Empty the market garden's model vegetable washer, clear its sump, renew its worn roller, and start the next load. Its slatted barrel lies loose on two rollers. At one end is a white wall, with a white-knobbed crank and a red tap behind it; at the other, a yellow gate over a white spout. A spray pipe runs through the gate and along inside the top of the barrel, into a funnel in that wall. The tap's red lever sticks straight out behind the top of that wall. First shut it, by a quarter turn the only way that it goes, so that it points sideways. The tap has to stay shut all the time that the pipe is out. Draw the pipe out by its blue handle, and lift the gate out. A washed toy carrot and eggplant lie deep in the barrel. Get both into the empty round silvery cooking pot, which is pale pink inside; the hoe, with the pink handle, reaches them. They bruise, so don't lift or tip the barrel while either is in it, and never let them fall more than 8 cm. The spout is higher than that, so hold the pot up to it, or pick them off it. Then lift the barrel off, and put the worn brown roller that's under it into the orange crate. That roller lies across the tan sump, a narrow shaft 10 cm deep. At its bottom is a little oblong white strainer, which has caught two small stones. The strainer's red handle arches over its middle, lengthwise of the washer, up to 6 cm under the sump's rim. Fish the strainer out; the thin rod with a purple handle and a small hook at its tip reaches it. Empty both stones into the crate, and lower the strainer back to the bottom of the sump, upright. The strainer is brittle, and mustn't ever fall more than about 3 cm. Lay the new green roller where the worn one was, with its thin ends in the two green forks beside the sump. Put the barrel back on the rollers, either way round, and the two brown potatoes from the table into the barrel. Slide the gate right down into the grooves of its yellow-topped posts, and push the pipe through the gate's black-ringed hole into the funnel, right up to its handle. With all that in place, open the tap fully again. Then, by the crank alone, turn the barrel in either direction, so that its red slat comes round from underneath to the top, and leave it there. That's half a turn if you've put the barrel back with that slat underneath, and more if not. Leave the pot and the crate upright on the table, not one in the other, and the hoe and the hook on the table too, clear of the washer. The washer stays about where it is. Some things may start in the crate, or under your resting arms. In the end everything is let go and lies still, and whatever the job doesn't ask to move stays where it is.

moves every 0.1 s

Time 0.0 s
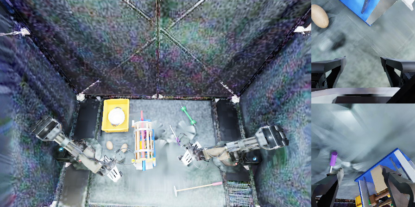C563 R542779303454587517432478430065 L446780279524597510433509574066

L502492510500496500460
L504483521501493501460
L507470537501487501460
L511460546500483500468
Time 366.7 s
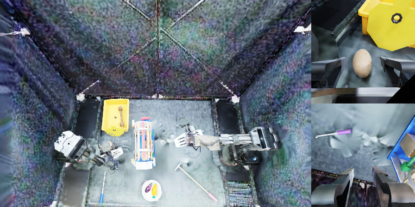C563 R543749319488594533405500468030 L424801321464557574410498457064

L497510499
L497508499
L498508499
L498508499
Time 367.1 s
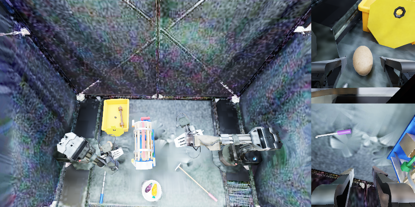C563 R543749319488594533405500468030 L424803321464557574410498457064

L498508499
L498507499
L498508499
L498506499
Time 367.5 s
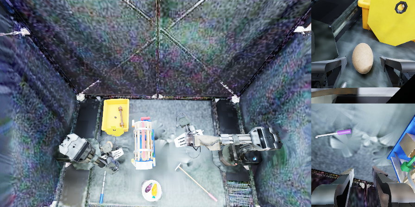C563 R543749319488594533405500468030 L424805320464557574410498457064

L498504499
L498502499
L498502499
L498502499
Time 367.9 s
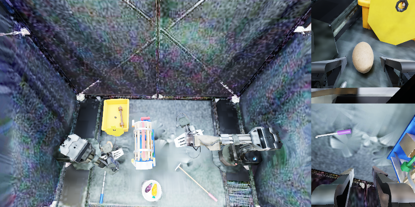C563 R543749319488594533405500468030 L424806320464557574410498457064

L498501500
L498501500
L498500500
hold
L497501500
L498501500
L498500500
hold
L498500499
L498500500
L497500500
L498500500
L498500499
L498500500
L498500500
L497501500
L497500500
L497500500
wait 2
L499500499500500500460
L499500499500500500460
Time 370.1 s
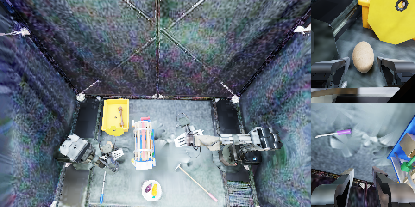C563 R543749319488594533405500468030 L424806320464557574409498458046

L499500500500500500460
L499500500500500500461
L499500500500500500461
L499501500500500500461
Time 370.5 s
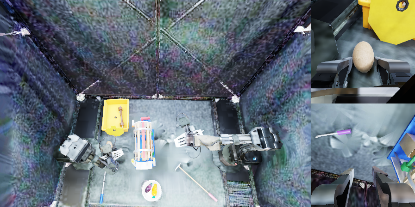C563 R543749319488594533405500468030 L424806320464557574409498458040

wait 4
L500488500
L500476500
L506464493500501500490
L511458485500503501490
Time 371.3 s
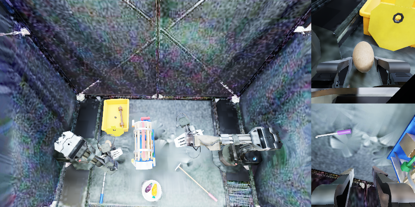C563 R543749319488594533405500468030 L424798320464556574409498458040

L523459469500506500490
L531461457500508499490
L531468456500509499490
L528473460499509499490
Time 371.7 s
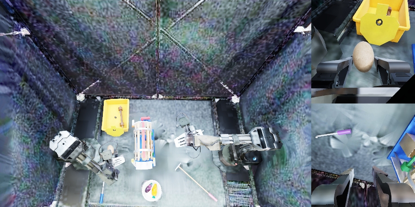C563 R543749319488594533405500468030 L432786307471556578406499467040

L525477464500508499490
L518484474500505499490
L519485475499505499490
L523484472499506500490
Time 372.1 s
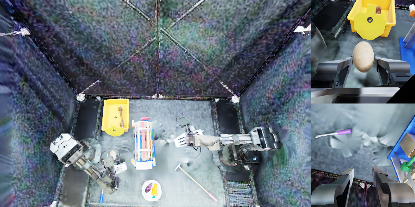C563 R543749319488594533405500468030 L438781298477556580404499473040

L526481467499506499490
L520485474499505499490
L521485475499505499490
L525484473499505499490
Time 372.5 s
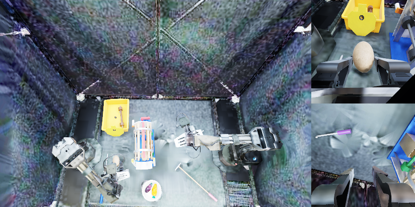C563 R543749319488594533405500468030 L445777289481556581402499478040

L529481468499505499490
L521484475499504499490
L522484476499504498490
L526483474498505498490
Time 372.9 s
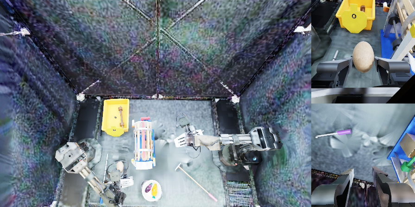C563 R543749319488594533405500468030 L452772281486556581401499483040

L530480470498506498490
L523484477498504498490
L525485479498504498490
L531485478498505497490
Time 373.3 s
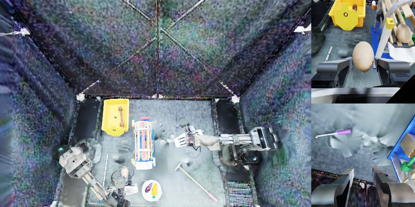C563 R543749319488594533405500468030 L460768273490557581401500488040

L537484476497505497490
L528486482497504497490
L530487487498503498490
L536488489498502498490
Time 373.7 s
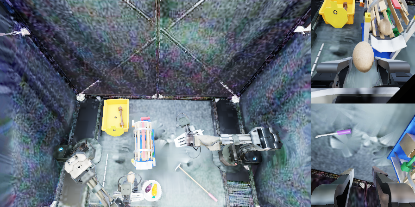C563 R543749319488594533405500468030 L470766266495558581400500494040

L541488490499501498490
L543491499500498500490
L540494505502496501490
L529494508501496500490
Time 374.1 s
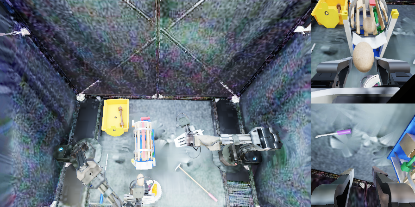C563 R543749319488594533405500468030 L482767264493556582400497493040

L517497514500497498490
L508498517
L506499519
L505495517498499497490
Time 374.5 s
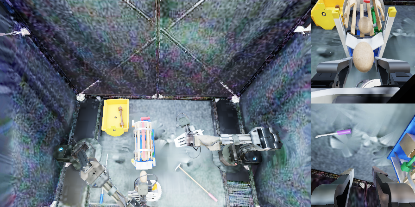C563 R543749319488594533405500468030 L485770269491554583400495492040

L504491515498499497490
L502490513498499497490
L502489511498499496490
L502488509498499496490
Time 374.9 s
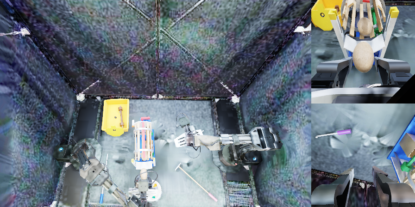C563 R543749319488594533405500468030 L485772272491554584400495492040

L503489509497499496490
L503489510497499496490
L503489510497499496490
L503488509498499496490
